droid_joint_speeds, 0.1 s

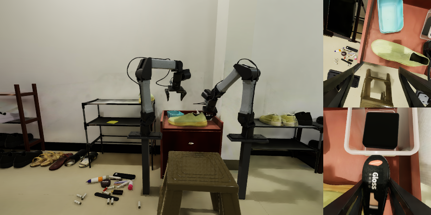R joints 35 90 47 -19 13 29, 310 -139 48, 51 8 -86, 7 -100 -5, 48. L joints -53 85 84 -82 -18 -66, 205 126 205, 32 9 -94, 25 -97 -1, 98. Camera -927 143 360, 98 7 -19, 7 -100 0

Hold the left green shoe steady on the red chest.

[0.01, -0.01, -0.01, 0.01, 0.01, 0.01, 0.53, 0.00, 0.00, 0.00, 0.00, 0.00, 0.00, 0.00]
